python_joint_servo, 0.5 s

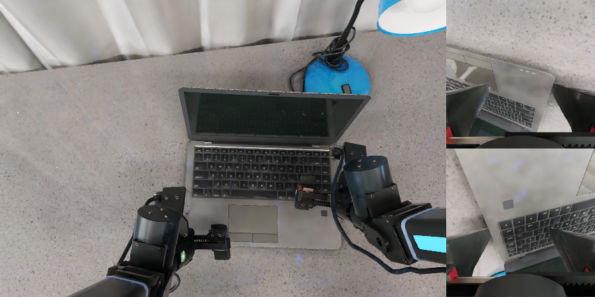R joints 9 121 38 21 -6 30, 345 -179 25, 43 16 -89, 26 92 29, 84. L joints -23 123 40 20 15 -18, 312 64 28, 30 -42 -85, 21 90 -37, 84. Camera 246 34 752, 29 -6 -96, -19 -98 0
right.servo_j([0.156, 2.105, 0.656, 0.359, -0.099, 0.520])
right.gripper.move(0.084)
left.servo_j([-0.403, 2.140, 0.700, 0.353, 0.264, -0.316])
left.gripper.move(0.084)

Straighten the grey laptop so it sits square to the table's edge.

right.servo_j([0.150, 2.116, 0.701, 0.315, -0.111, 0.483])
left.servo_j([-0.425, 2.131, 0.678, 0.375, 0.245, -0.387])
